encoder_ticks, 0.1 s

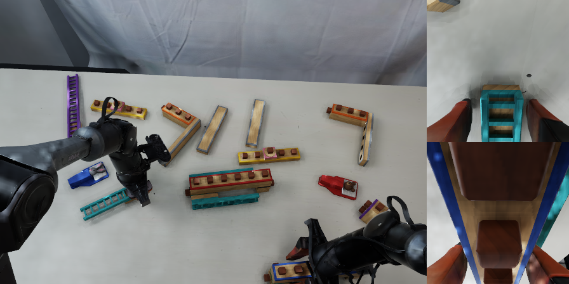R joints 7 88 -23 49 43 49, 156 -171 50, -6 49 -87, -99 -12 1, 44. L joints -9 119 -69 -2 47 43, 343 188 20, 0 0 -100, -85 -52 0, 45. Camera -7 -9 758, 55 3 -83, 5 -100 0
2122,3052,1791,2603,2542,2604,44,1941,3398,1266,2021,2579,2538,45

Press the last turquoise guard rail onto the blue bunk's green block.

2122,3051,1790,2600,2545,2598,41,1937,3398,1263,2019,2581,2533,41
